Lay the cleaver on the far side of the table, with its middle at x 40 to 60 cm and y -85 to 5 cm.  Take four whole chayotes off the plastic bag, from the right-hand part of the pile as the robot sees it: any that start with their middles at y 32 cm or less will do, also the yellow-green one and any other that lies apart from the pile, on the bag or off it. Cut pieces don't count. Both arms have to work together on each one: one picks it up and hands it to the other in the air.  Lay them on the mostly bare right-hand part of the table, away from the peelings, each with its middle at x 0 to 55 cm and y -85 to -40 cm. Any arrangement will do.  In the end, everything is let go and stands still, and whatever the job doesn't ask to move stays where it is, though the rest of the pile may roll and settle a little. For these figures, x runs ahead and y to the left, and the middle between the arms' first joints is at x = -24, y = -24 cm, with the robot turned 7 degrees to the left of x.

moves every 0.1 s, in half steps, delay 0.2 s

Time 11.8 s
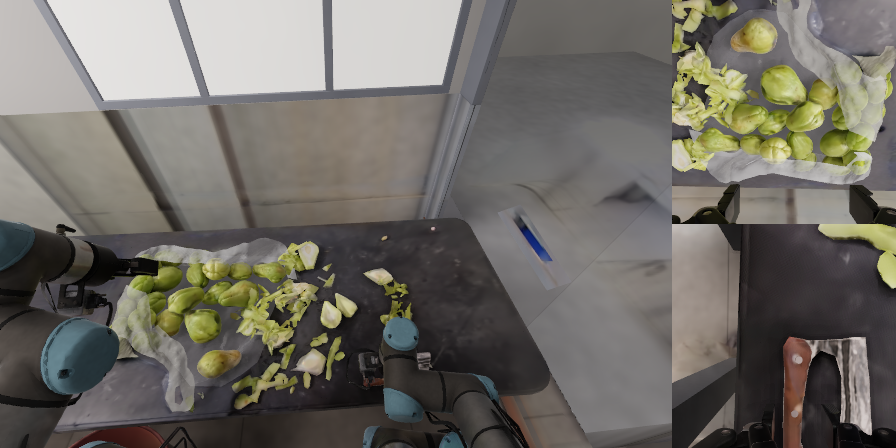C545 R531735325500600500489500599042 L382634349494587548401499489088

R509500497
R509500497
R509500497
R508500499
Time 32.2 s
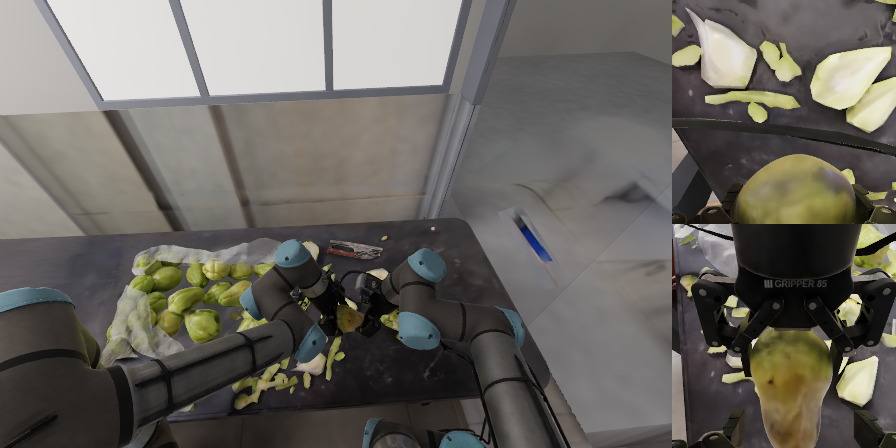C545 R511695353459591508521500598087 L500703354541591491521500598084

hold
hold
hold
hold
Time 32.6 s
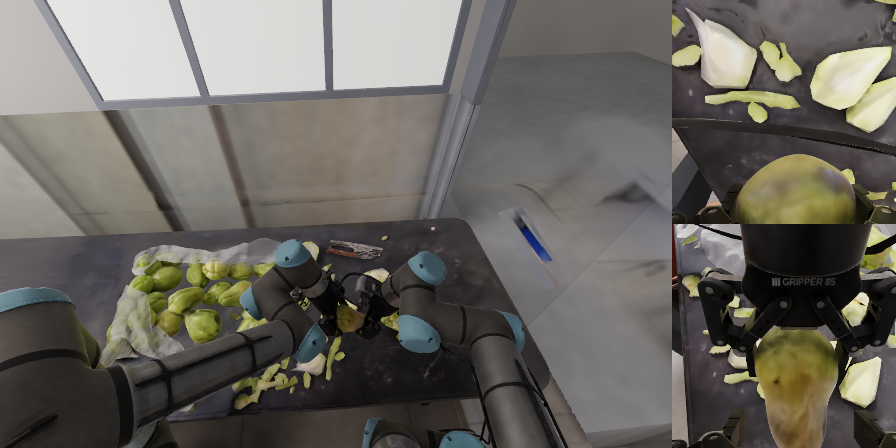C545 R510695352459591509521500598087 L500703354541591491521500598084

hold
R500502502
R498504502
R494510501
R492516501
R488522500
R488526502
R486528502
R486528502
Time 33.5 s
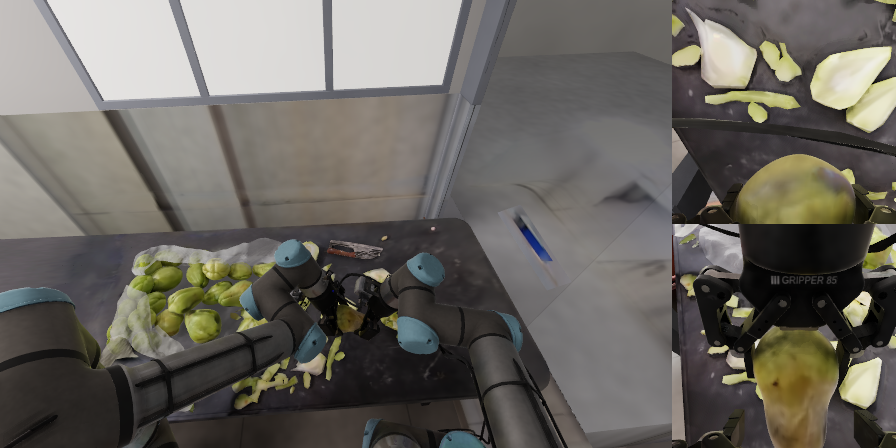C545 R509697352459591509521500598087 L500703354541591491521500598084

R486528502
R488528502
R490524500
R492520501
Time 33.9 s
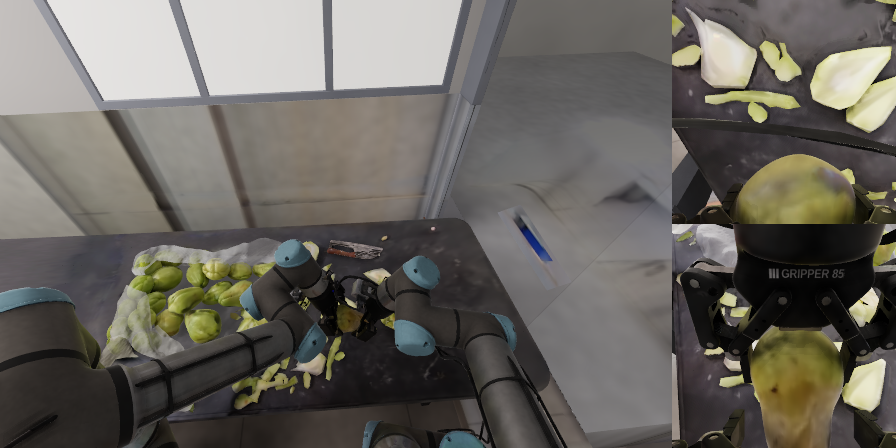C545 R508700353459591509521500598087 L500703354541591491521500598084

R494514499498500500460
R496510499498500500460
R496506499500500500460
R498504500
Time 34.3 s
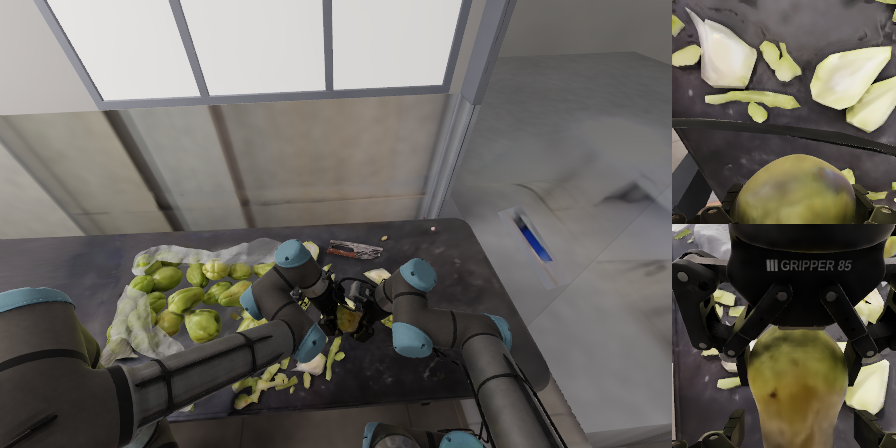C545 R507702353459591509521500598087 L500703354541591491521500598084

R498504500500500500460
R498502498500500500460
R500500498498500500460 L500498500500500500514
R502496498498500500460
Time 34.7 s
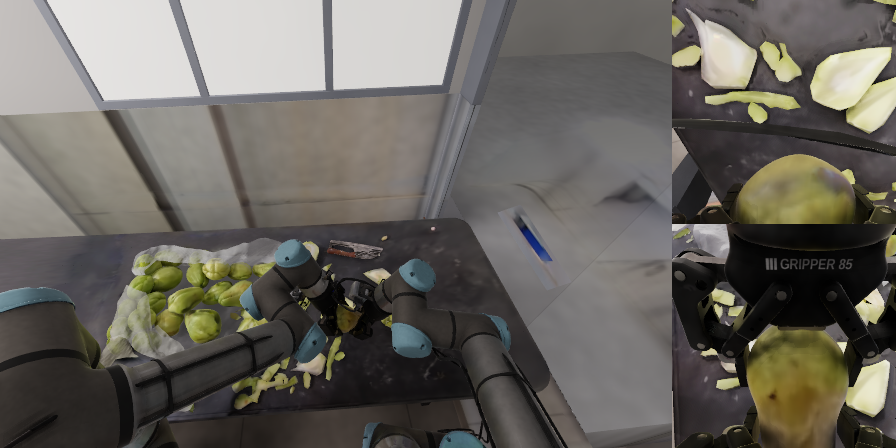C545 R507703353459591509521500598065 L500704354541591491521500598084

R505490497 L498494500
R509482497 L498492502
R511476498 L493484503
R512470498 L487480504
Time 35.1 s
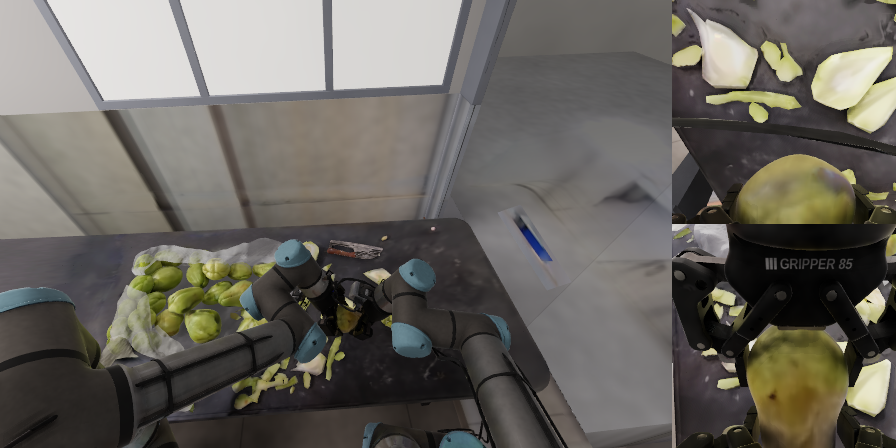C545 R507702352459591508521501598065 L501703354541591491521501598088

R514468498 L485474504
R514466498 L483470505
R514466498 L481466505
R514466498 L481466505
